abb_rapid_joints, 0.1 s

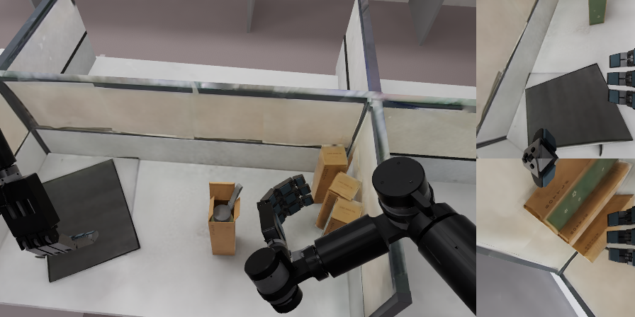R joints -19 93 -35 -82 23 89 9, 449 -232 168, 28 -93 22, -95 -30 -6, 114, tips -112 -40 144, -161 -173 131, -136 -196 131, -110 -215 123. L joints -120 -29 -83 81 -92 -136 -37, 413 448 200, 78 0 -62, -32 -86 -40, 114, tips -112 41 144, -161 174 130, -136 196 130, -110 216 121. Camera 1 -61 1032, 59 5 -81, 9 -100 0
T_ROB_R: MoveAbsJ [-18.8,92.9,-34.5,-82.2,23.4,88.9,8.8], vmax, fine, tool0;
T_ROB_R: g_MoveTo 114.0;
T_ROB_R: Set_thumb [-111.8,-40.3,144.3];
T_ROB_R: Set_index [-161.0,-173.0,130.9];
T_ROB_R: Set_middle [-136.4,-195.9,130.6];
T_ROB_R: Set_ring [-109.8,-214.9,122.6];
T_ROB_L: MoveAbsJ [-119.9,-29.5,-83.3,81.4,-92.3,-135.9,-37.2], vmax, fine, tool0;
T_ROB_L: g_MoveTo 114.0;
T_ROB_L: Set_thumb [-111.6,41.4,143.9];
T_ROB_L: Set_index [-160.9,174.2,129.7];
T_ROB_L: Set_middle [-135.8,196.4,129.5];
T_ROB_L: Set_ring [-109.6,215.8,121.0];

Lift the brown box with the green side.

T_ROB_R: MoveAbsJ [-20.4,98.3,-39.0,-79.4,24.4,92.8,4.1], vmax, fine, tool0;
T_ROB_R: Set_index [-160.9,-172.9,131.0];
T_ROB_R: Set_ring [-109.9,-215.0,122.5];
T_ROB_L: MoveAbsJ [-120.3,-29.5,-83.2,81.2,-92.2,-136.2,-37.1], vmax, fine, tool0;
T_ROB_L: Set_index [-160.6,173.9,129.9];
T_ROB_L: Set_middle [-135.5,196.1,129.7];
